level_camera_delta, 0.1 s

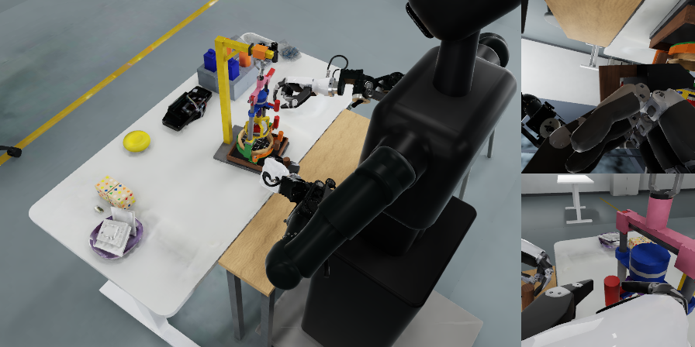R 56 889 977, -79 22 -57, -59 -1 81, 29, tips -15 119 192, -16 175 200, -26 128 150, -48 134 143, -69 139 137. L 85 979 825, 47 24 85, -88 20 43, 19, tips 57 137 190, 60 179 201, 60 135 146, 80 139 136, 101 145 128. Camera 1143, 0 78 62, 100 0 0

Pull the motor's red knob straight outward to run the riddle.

R501501500500500500505i500499500 L500500500500500500481t500499500i500499500
